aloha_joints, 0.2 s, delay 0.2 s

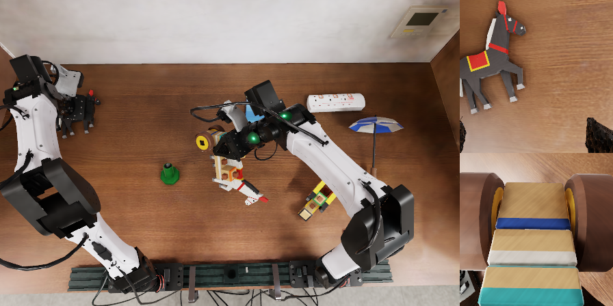R joints 28 99 84 -49 -38 -2, 309 37 197, 1 71 -70, 63 -55 -55, 31. L joints 25 116 105 -51 6 30, 459 454 168, 46 11 -88, -6 -99 -16, 83. Camera 14 29 860, 39 -2 -92, -2 -100 1
[0.440, 2.027, 1.839, -0.887, 0.101, 0.521, 0.88, 0.492, 1.729, 1.470, -0.861, -0.670, -0.032, 0.33]

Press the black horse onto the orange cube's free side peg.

[0.514, 2.189, 1.955, -0.916, 0.106, 0.368, 0.88, 0.492, 1.729, 1.470, -0.861, -0.670, -0.032, 0.00]
